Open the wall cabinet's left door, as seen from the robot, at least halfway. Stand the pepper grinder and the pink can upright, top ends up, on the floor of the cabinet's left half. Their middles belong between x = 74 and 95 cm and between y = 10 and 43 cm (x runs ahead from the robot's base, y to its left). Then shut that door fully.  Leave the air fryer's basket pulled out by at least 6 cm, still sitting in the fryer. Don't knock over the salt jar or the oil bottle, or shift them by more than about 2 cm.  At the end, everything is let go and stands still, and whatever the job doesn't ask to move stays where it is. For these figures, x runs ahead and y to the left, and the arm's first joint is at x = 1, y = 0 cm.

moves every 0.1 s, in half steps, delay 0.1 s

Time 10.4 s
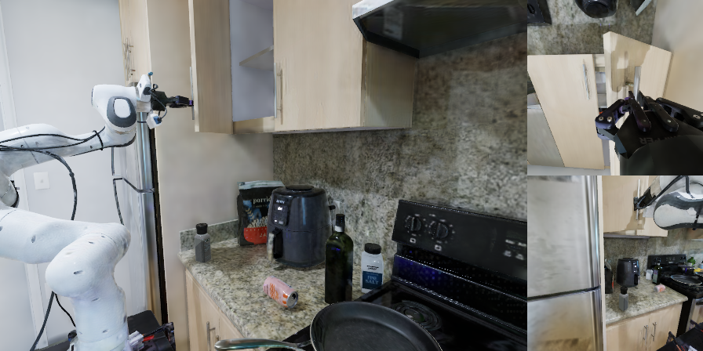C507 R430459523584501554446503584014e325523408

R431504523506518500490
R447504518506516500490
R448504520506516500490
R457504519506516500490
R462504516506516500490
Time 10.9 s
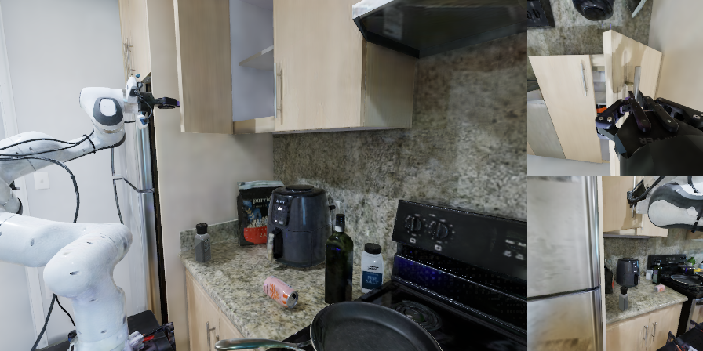C507 R418459528586501550450503586014e321530412

R467504513506516500490
R474504511506514500490
R479504508506514500490
R484504506506512500490
R486504504506512500490
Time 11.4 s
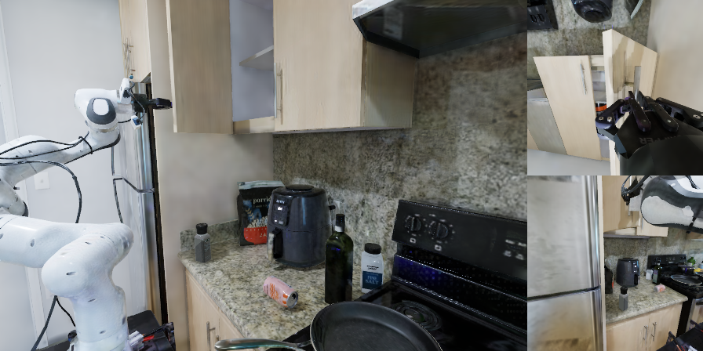C507 R411459532588501547453503588014e321533415

R489504503506510500490
R489504503506510500490
R488504505506510500490
R491504502506510500490
R496504499506510500490
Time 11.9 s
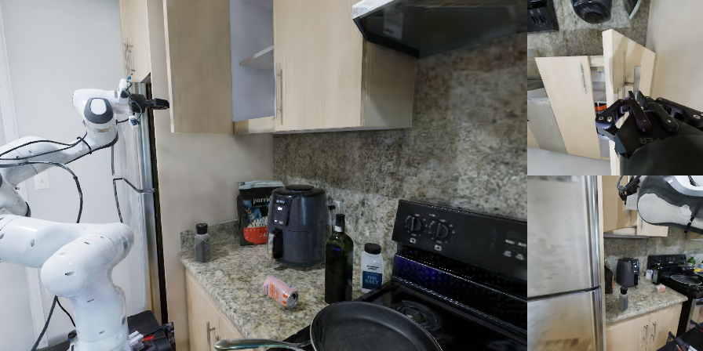C507 R408459534589502546454503589014e321534417

R499504496506510500490
R504504495507510498490
R504504493507510498490
R504504493505510497490
R504504493505510497490
R504504493504510499490
R504504493504510499527
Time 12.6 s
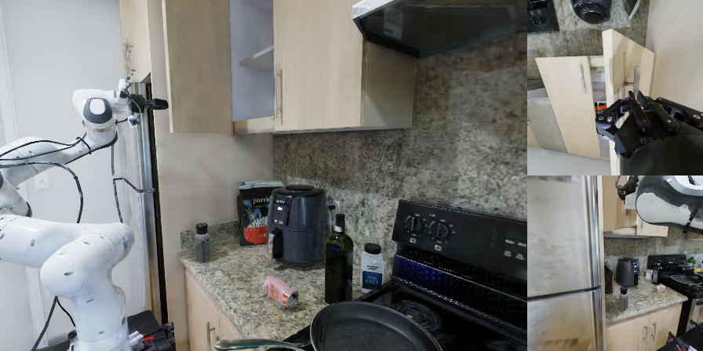C507 R407459534589502546454502589014e321534417

R504504493504510499527
R506504493507510498526
R514512496504510499517
R519516499504510501508
R521514500502508501500
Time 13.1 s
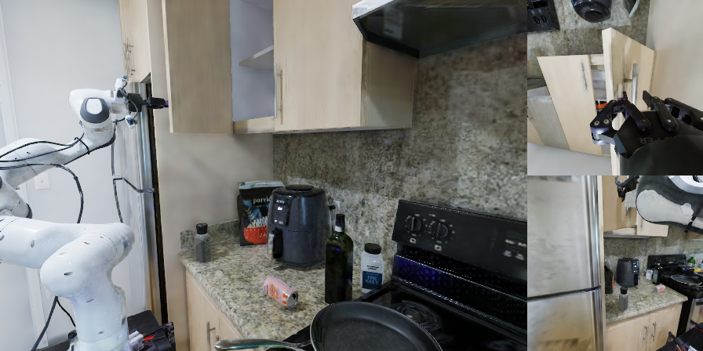C507 R405458533589500545455502589040e320535418

R518512503
R510508503
R503506503
R498504501
R496502501
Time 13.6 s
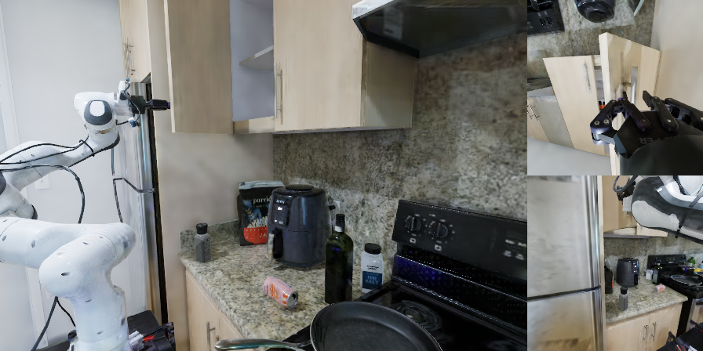C507 R408459533591499541459501591040e320537420

R496502501
R470510487
R445520475
R421528462
R436524462
R459544463499502502500e482528447
R483564466499504504500e486528448
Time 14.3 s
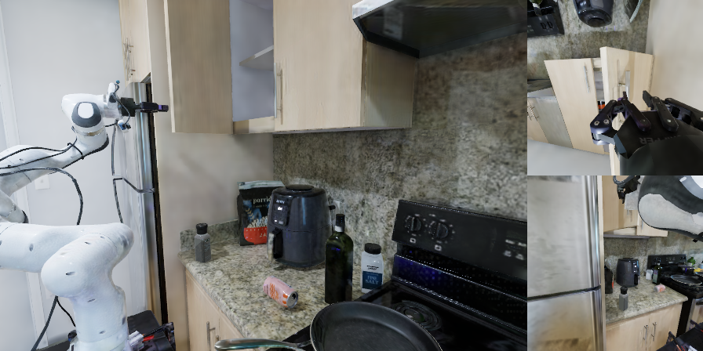C507 R398463531590501543457501590040e318541415

R496584470498504506500
R500568477
R502572478497504503500
R504578478497504503500e493520452
R506590479497504503500e496518444
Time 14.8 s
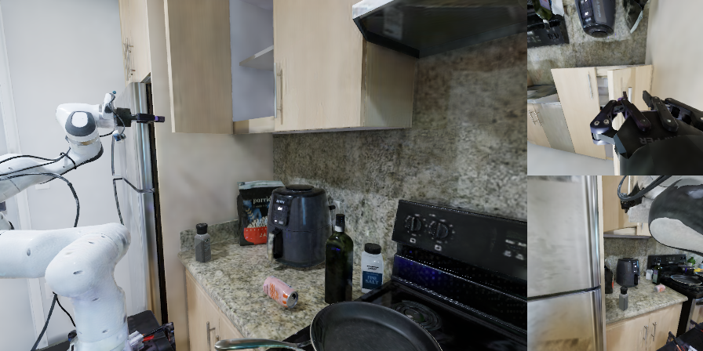C507 R396475527591504542458500591040e316545407

R503572482
R501576482497502503500
R503578482497500503500
R505588483496500505500e503504440
R505570485e506494445
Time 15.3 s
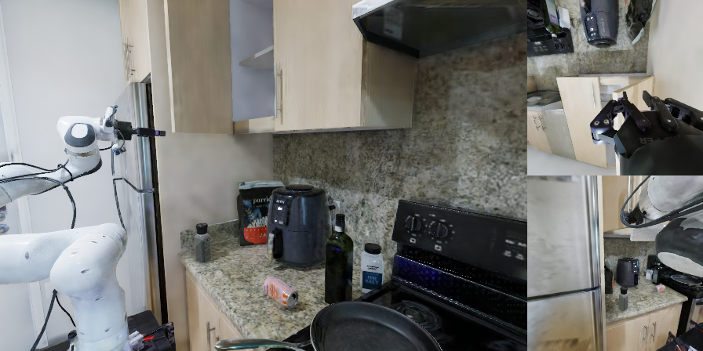C507 R397490525591509541459500591040e315548399

R506572487497496503540
R507578492496492505540
R509590497496490507540
R508570500496492505535e513478448
R508574502496488505526e516472444
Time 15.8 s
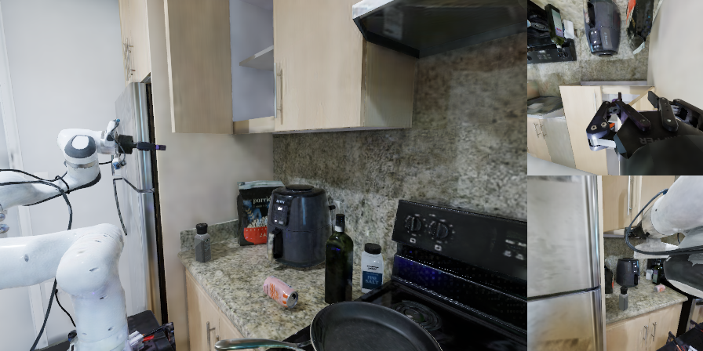C507 R398505522590513541459501591066e316549391

R507580504496486507518
R510596507493482508508
R508578507494484507500
R508580507494484507500e522462452
R508584507493482508500e524460455
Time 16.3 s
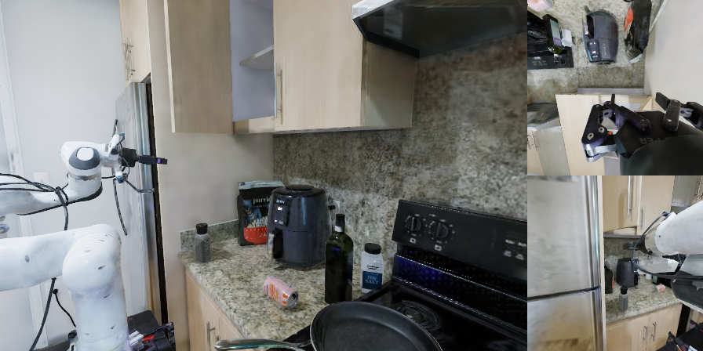C507 R400518521588516546454501589088e317548383

R510596509493480510500
R506580508493484510500
R506584508493484510500
R503588509493482510500
R505600510493480510500
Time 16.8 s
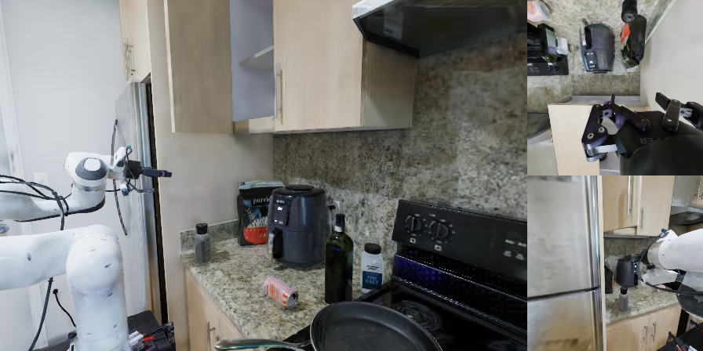C507 R403532521583521551447502585088e320545377

R504582507495484509500
R503584505495484511500
R503588505497484512500
R502598507497482512500
R501580504497486510500
